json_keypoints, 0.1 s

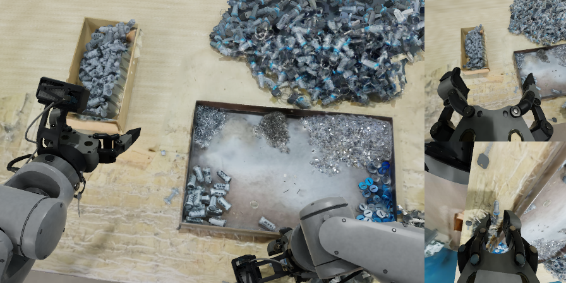R 284 -111 44, -6 14 -99, 92 39 0, 26. L 460 240 224, 82 -13 -55, -14 -99 3, 121. Camera 194 18 890, 35 4 -94, 12 -99 0
{"right": {"points": [291.1, -127.0, 163.0, 262.7, -119.7, 44.3, 305.4, -101.4, 44.3]}, "left": {"points": [361.4, 256.1, 290.2, 450.3, 170.5, 226.0, 470.2, 309.7, 222.1]}}

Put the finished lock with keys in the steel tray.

{"right": {"points": [290.6, -127.1, 150.3, 261.3, -119.8, 31.7, 305.5, -101.1, 31.7]}}
